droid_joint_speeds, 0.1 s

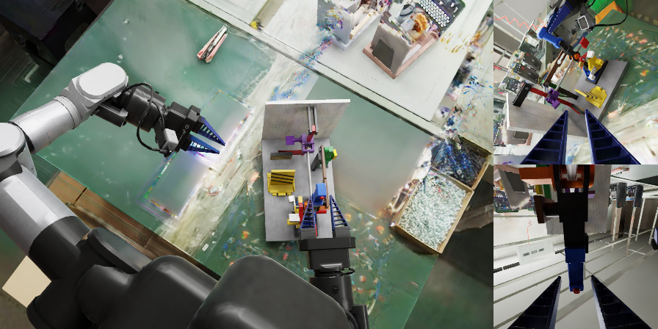R joints -13 -53 63 -128 -95 -39 21, 348 -24 273, 82 57 -2, -57 82 0, 42. L joints -17 83 -32 -85 -21 -67 66, 338 242 241, 13 -92 -37, -73 16 -66, 25. Camera 118 25 1130, 24 15 -96, 53 -85 0

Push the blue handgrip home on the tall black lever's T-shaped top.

[-0.07, 0.06, -0.03, 0.04, -0.10, 0.03, -0.07, 0.58, 0.00, 0.00, 0.00, 0.00, 0.00, 0.00, 0.00, 0.75]
